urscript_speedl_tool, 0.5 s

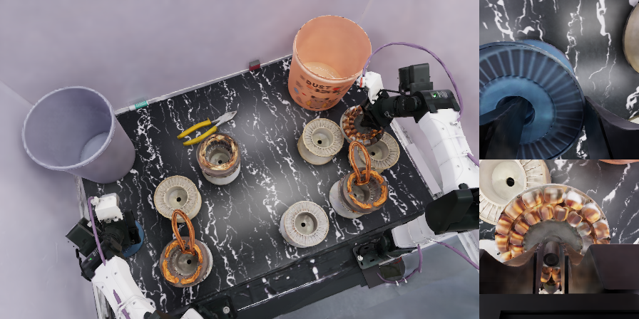R 382 858 406, -45 83 32, 61 2 80, 16. L -340 955 85, -10 83 54, 98 -2 21, 59. Camera 1045, 0 95 31, 100 0 0

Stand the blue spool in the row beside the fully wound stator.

speedl(in_tool([0.000, 0.000, 0.000, 0.00, 0.00, 0.00]), a=5) # right
rq_move(255) # right
speedl(in_tool([0.027, 0.002, -0.043, 0.00, 0.00, 0.00]), a=5) # left
rq_move(201) # left
